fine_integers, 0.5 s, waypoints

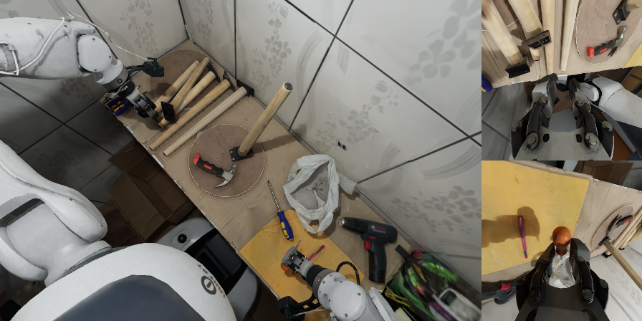R 285 -131 102, -6 44 -89, -14 88 45, 28. L 269 488 169, 10 -34 -94, 10 -93 35, 19. Camera 232 30 840, 20 21 -96, 73 -69 0
28548,-13090,10246,2368,-30242,-7159,2762,26879,48810,16870,27837,1680,1211,1908

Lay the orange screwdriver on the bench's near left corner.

26043,-1943,14952,3008,-28466,-12235,0,27544,30987,18838,24300,2541,1438,2002
